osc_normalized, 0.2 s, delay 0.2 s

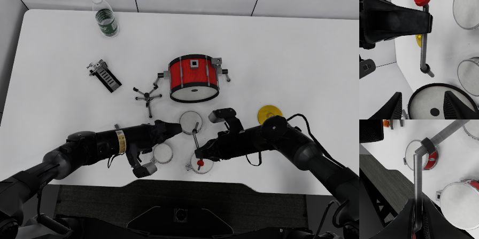R 218 -34 124, -12 70 -71, 35 -64 -69, 6. L 263 44 158, 33 -84 -44, -6 45 -89, 39. Camera 100 16 864, 27 2 -96, 6 -100 0

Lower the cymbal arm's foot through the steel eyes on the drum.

[0.000, 0.000, 0.000, 0.000, 0.000, 0.000, 1.00, -0.038, -0.013, -0.005, 0.003, -0.001, -0.043, 0.19]
